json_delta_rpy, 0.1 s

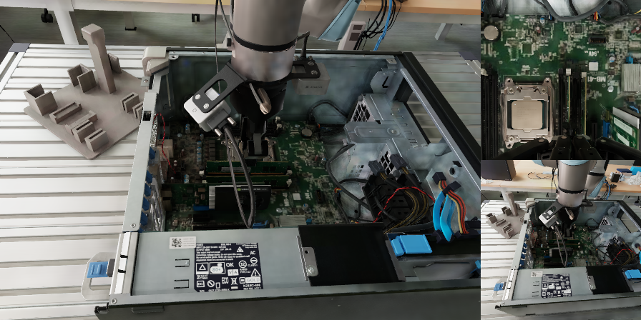R 375 -44 72, 3 0 -100, 100 0 3, 1. Camera 741 -111 486, -66 10 -75, 7 100 7

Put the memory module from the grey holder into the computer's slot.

{"arm": {"position": {"x": 0.3, "y": -0.6, "z": 0.5}, "rotation": {"roll": 0.2, "pitch": 0.0, "yaw": 0.1}, "grip": 0.00}}
